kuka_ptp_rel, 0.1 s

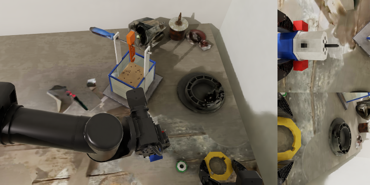R joints 34 -22 10 -141 -21 40 -19, 357 -171 32, 81 12 -57, 16 -99 1, 90. L joints 100 138 77 -125 157 -19 69, 362 45 72, 14 -14 -98, 37 -91 18, 52. Camera 150 59 777, 50 8 -86, 15 -99 0

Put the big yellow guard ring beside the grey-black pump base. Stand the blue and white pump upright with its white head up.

R: PTP_REL {A1 -3.15, A2 -0.34, A3 0.63, A4 1.36, A5 -1.26, A6 1.45, A7 -0.13}
R: GRIP(48.3)
L: PTP_REL {A1 -0.55, A2 -3.56, A3 -2.07, A4 -1.79, A5 -5.81, A6 4.48, A7 -4.60}
L: GRIP(11.1)
